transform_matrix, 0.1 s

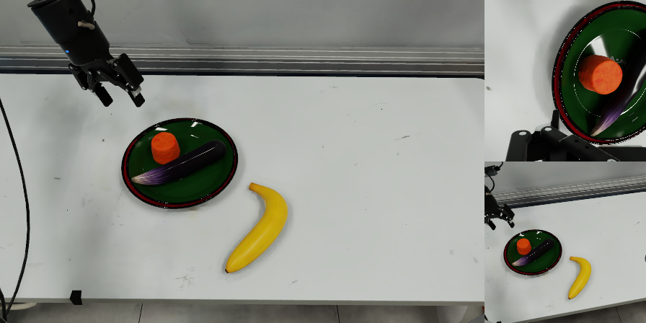R 456 275 154, 5 -34 -94, 9 -93 34, 90. Camera 102 -203 657, 54 31 -78, 50 -86 0
matrix: 0.995 0.088 0.045 0.456 0.099 -0.935 -0.342 0.275 0.012 0.344 -0.939 0.154; gripper: 0.090

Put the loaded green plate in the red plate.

done
